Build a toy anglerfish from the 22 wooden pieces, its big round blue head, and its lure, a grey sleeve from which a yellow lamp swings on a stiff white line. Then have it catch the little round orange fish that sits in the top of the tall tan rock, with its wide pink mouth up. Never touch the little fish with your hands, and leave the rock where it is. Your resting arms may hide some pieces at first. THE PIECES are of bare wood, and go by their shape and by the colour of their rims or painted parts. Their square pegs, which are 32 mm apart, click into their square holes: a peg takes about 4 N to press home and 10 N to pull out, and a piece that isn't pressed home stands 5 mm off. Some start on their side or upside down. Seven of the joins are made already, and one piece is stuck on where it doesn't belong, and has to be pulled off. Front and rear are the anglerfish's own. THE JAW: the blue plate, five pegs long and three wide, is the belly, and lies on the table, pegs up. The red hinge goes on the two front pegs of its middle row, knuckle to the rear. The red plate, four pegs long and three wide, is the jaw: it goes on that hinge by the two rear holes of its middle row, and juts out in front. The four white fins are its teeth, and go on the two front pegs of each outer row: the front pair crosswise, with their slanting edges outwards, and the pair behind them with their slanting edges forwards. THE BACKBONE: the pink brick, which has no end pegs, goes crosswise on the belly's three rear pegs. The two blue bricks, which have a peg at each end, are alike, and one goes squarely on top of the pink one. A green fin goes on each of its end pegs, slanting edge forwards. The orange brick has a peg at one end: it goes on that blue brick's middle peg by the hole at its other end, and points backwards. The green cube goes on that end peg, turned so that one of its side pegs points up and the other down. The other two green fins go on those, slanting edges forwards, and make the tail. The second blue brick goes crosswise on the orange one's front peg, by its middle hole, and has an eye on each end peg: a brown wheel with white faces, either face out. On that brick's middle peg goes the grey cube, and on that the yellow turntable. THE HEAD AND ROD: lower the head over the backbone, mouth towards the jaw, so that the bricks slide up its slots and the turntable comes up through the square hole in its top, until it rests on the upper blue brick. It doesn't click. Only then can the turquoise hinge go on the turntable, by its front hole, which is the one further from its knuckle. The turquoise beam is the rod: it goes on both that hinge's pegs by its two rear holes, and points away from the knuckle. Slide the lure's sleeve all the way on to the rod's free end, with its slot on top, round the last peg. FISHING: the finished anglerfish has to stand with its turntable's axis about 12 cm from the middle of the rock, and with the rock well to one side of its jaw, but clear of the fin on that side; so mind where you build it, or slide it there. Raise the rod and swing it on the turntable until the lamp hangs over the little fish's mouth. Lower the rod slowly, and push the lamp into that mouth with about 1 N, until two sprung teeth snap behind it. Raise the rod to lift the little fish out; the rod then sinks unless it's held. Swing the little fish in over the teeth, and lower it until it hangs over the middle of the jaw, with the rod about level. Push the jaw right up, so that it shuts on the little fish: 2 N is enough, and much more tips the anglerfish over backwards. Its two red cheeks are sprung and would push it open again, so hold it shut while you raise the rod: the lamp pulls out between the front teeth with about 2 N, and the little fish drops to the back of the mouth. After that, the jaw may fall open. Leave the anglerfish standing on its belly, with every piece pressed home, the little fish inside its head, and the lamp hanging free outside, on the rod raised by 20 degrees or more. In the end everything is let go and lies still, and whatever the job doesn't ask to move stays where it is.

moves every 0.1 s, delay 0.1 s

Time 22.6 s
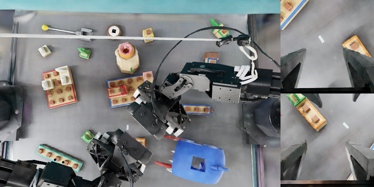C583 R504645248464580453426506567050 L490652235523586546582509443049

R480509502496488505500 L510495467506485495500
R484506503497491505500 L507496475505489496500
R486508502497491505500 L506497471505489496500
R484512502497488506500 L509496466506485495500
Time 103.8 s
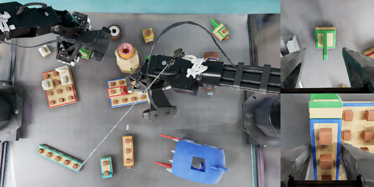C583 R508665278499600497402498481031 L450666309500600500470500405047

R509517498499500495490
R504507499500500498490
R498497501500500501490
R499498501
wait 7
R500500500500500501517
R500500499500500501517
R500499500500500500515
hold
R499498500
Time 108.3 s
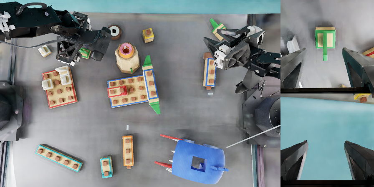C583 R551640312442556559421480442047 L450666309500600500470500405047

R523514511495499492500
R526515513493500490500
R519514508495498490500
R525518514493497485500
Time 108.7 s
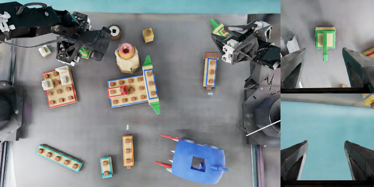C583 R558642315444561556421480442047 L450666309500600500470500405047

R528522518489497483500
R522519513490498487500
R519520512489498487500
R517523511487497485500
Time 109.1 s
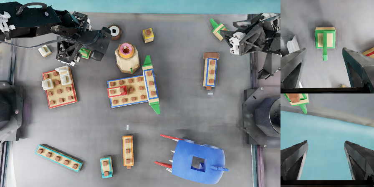C583 R566647321453574549420487442047 L450666309500600500470500405047

R518526512485496482500
R518525511486495482500
R512519507490496487500
R509517506491496488500
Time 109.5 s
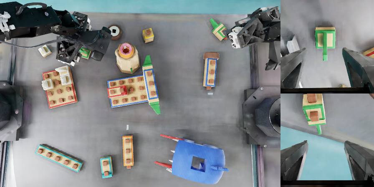C583 R571655324466587535421493439047 L450666309500600500470500405047

R507517505491496488500
R506518504491495489500
R503512503494496492500
R500511501496498495500
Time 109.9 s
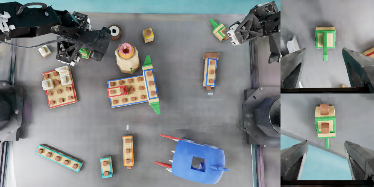C583 R574659326476594526423498436047 L450666309500600500470500405047

R498511501497498496500
R497513500497498496500
R497513500497497496500
R497512500497497496500
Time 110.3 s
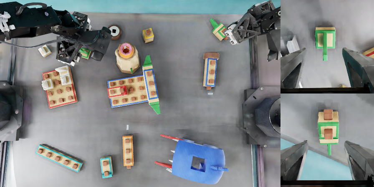C583 R575662327480595523424499435047 L450666309500600500470500405047

R498510500497498497500
R497508499498498498500
R498506499
R498505498
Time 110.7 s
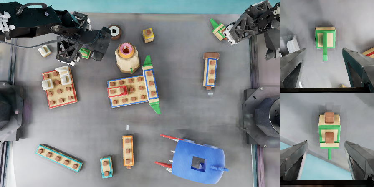C583 R574664327482596521425500434047 L450666309500600500470500405047

R498504498
R498504498
R498504498
R498503498
R498502499
hold
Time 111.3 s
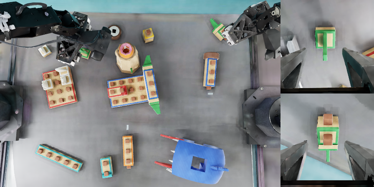C583 R574665327482596520426500433047 L450666309500600500470500405047

hold
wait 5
R500502500 L499502499500500502505
R500505499499501500500 L499505499500499503505
R499505500 L500507500
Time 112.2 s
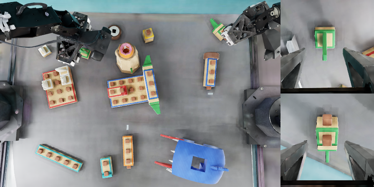C583 R574665327482596520426500433047 L450666309500600500470500405049

R499506500 L501506501
R499507501 L502506501
R499507501 L502506501
R499509501 L502509501
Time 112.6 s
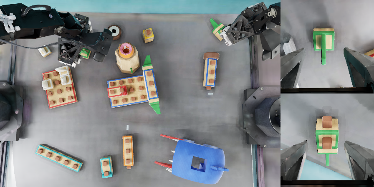C583 R573667327483596520425500434047 L450669308498600500471499404051

R499511502 L502511501
R498512502 L500513500
R498513501 L499513500
R499512501 L499512499
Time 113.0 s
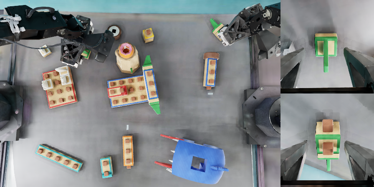C583 R573671329483596520425500434047 L450672309498600500471499404051

R499510500 L499512499
R499509500 L499510500
R500509499 L499510500
R499508499 L499509500
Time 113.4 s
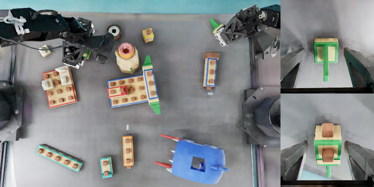C583 R572674329483596520424500435047 L450676309498600500471499404051

R500509499 L499510499
R500506499 L499506499
R501503498 L499504499
R501501498 L499502499
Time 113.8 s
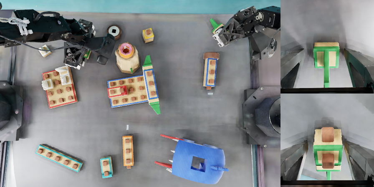C583 R572676330483596520424500434047 L450678309498600500471499404051

R501501498 L498502499
R501501498 L498501499
R501501498
R501501498
R501501498
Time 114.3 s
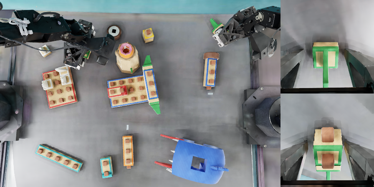C583 R572676330482596520425500434047 L450678309498600500471499404051

R501501498
R501500498
hold
hold
hold
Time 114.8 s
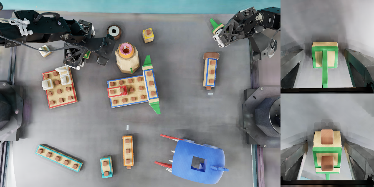C583 R572677329483597519425500434047 L450679309498600500471499404051

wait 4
R500499501501500500460 L501499501500500499460
R500500501500500500460 L500500501500501500460
R500500500500500500467 L500499500500500500462
R500500500500500500470 L500499500500500500471
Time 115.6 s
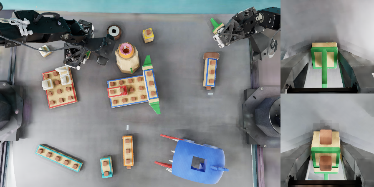C583 R572677329483597520425500434030 L450679309498600500471499404030

R500500501500500500470 L500499501500500500471
R500500500500500500470 L501500500500500500471
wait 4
R500488500 L500490501
R500477500500501500490 L500481501
R497464500501508505490 L502468500501504499490
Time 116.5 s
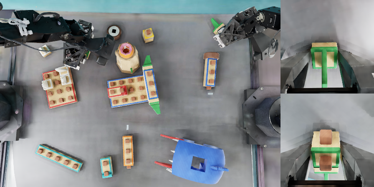C583 R572675329483597519425500434030 L449678308497600499471498404030

R495457501502515509490 L505461500502508499490
R493453499502518513490 L508457495504513501490
R493451499502518514490 L510457491504516502490
R490450496500518516490 L512457488504519502490
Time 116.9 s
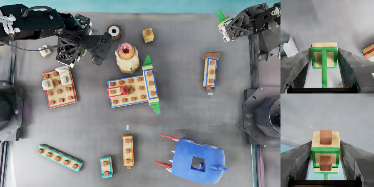C583 R570661327476594523416492446030 L450666307495600501462499408030

R487450494499518517490 L512457487504519502490
R480459488496513515490 L511462489504516501490
R474469483494509513490 L510467490504514501490
R468475479492505512490 L510470491504513501490
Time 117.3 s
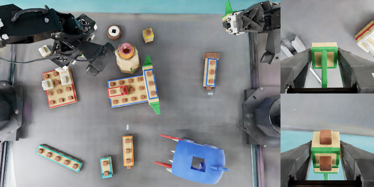C583 R566646323464590526410475464030 L453653303493600506443501418030

R465483477489503510490 L511471489504513501490
R465489476486503508490 L513471486503514501490
R467494477486502506490 L513475486503513501490
R467497477485501505490 L515477484503513501490
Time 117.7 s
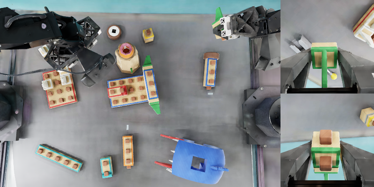C583 R555640314456588516412461472030 L456645298491599510430501428030

R466499476484501504490 L516479481503514501490
R468499478485502504490 L516481481503513500490
R467499478484501503490 L517484480503513500490
R466499477482502502490 L518487478503513501490
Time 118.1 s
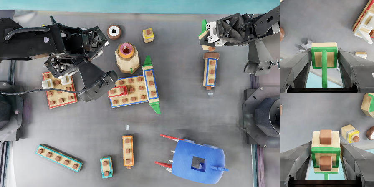C583 R545640306452588501414453481030 L460639292491599515420501440030

R469498478484501501490 L517489479503512501490
R468498477484501500490 L518494477503513502490
R466499476483501499490 L519497476503514502490
R469499477484501499490 L518499478502512502490
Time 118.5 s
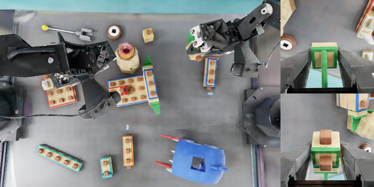C583 R536640297452587484413451491030 L465636284492598519412502453030

R468498476484501499490 L519499477502513502490
R466498475483502498490 L519500477503513502490
R469498477484501498490 L518499478503512502490
R468498476484500497490 L519499476503513502490
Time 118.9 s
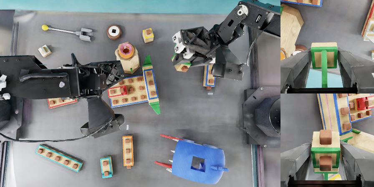C583 R527640290454584471412452500030 L470635278493597522406501466030

R466497475483501497490 L519498476503514503490
R468497475484501497490 L517498478502512502490
R468497474484500496490 L518497477502512502490
R466497474484500495490 L518495477503513502490
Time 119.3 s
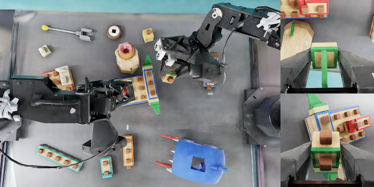C583 R516641280459579454410458510030 L476635269494596526402499482030

R467497474485500495490 L518495478503513502490
R467496473485500495490 L517493476503513502490
R466496472485500494490 L518490478503513502490
R467495473485500494490 L517490479503512501490
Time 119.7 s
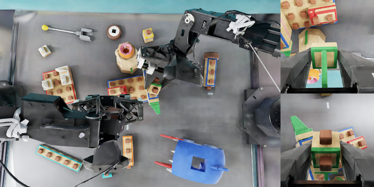C583 R506641272464573441407467516030 L482633261496595530400496498030

R468497473486499494490 L516491480502512501490
R471498476487499495490 L514494483502511501490
R475499480489499496490 L512495487502509501490
R479498483491500496490 L510496490502507501490
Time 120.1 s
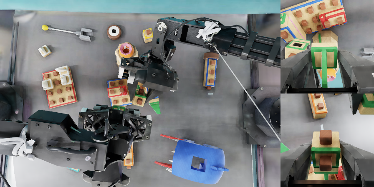C583 R498642264470567431405477519030 L486631255498595532401494510030

R484497488493500498490 L508497493502505501490
R487497491494500498490 L506501496501504500490
R489499492494501498490 L505504499501503500490
R490500493495501498490 L504505501
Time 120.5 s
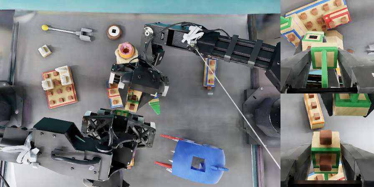C583 R493643260474562426403484520030 L488630253499594534402493517030

R490500492495500498490 L503507501
R491499492495500498490 L502507501501502501490
R491498493495500498490 L501508502
R491498493496500498490 L501508502501502501490
